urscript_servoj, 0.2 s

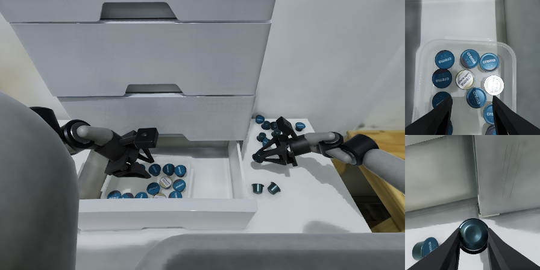R joints -5 58 -19 -107 26 3 -64, 464 -133 86, 6 88 -48, 99 -12 -10, 27. L joints -61 86 -81 -117 21 -3 -46, 365 201 157, 4 -55 -83, -100 3 -7, 43. Torso joints 580. Base. Camera 64 61 589, 70 0 -72, 0 -100 0
servoj([-0.0947, 1.0201, -0.3402, -1.8723, 0.4607, 0.0492, -1.1138]) # right
rq_move(178) # right
servoj([-1.0638, 1.4938, -1.4115, -2.0452, 0.3706, -0.0524, -0.7951]) # left
rq_move(132) # left
set_torso([0.580])
set_base([0.000, 0.000, 0.0000])

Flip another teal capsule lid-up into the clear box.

servoj([-0.0338, 1.0671, -0.3057, -1.8954, 0.5976, 0.0068, -1.1162]) # right
rq_move(185) # right
servoj([-1.0741, 1.5235, -1.4052, -2.0717, 0.4322, -0.1222, -0.8032]) # left
rq_move(133) # left
set_base([0.000, 0.000, 0.0003])
